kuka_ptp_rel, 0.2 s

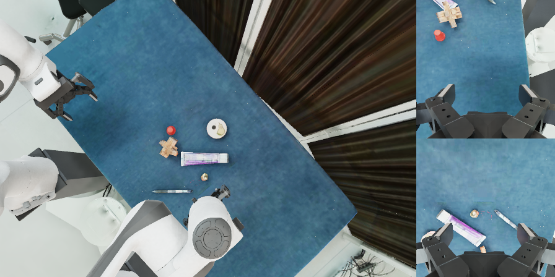R joints 6 -14 3 -147 7 133 47, 426 -173 208, 1 7 -100, -100 -4 -1, 85. L joints -3 -32 24 -164 -16 125 71, 310 272 195, 1 -45 -90, -100 -2 0, 85. Camera 495 -93 1048, 6 7 -100, 78 -62 0

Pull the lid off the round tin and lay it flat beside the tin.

R: PTP_REL {A1 0.53, A2 3.97, A3 0.34, A4 2.34, A5 1.14, A6 1.73, A7 -0.22}
L: PTP_REL {A1 -1.81, A2 3.67, A3 4.42, A4 0.45, A5 -3.94, A6 0.37, A7 5.68}
